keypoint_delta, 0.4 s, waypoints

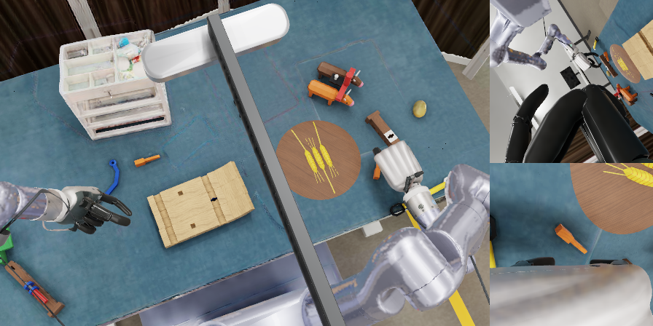R 351 1207 453, -3 96 29, -57 -26 78, 44, tips -15 94 119, -32 126 144, -31 74 86, -43 74 67, -58 71 57. L -235 1014 266, 98 19 -1, -16 84 51, 54, tips 24 89 127, 45 130 145, 34 77 77, 47 83 63, 62 81 51. Camera 1262, 0 94 35, 100 0 0

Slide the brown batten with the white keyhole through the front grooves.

R526494528449503464497502498t500500500i500499500m500500500 L500500500499504502501497497t500500500i500500500
